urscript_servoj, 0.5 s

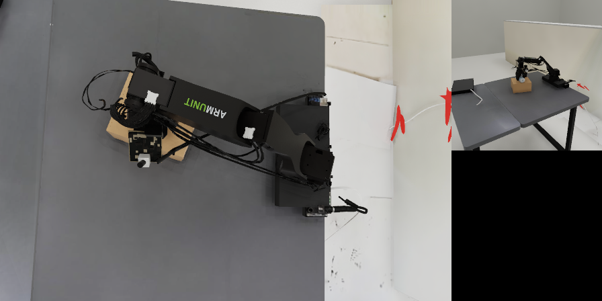R joints 14 43 -51 100 -75, 182 -45 69, -1 1 -100, 100 1 -1, 25. Camera 140 31 416, -14 -11 -98, -99 -3 15
servoj([0.2526, 0.7517, -0.8976, 1.7391, -1.3058])
rq_move(170)

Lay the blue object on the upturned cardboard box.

servoj([0.2588, 0.6754, -0.7959, 1.7143, -1.3064])
rq_move(135)
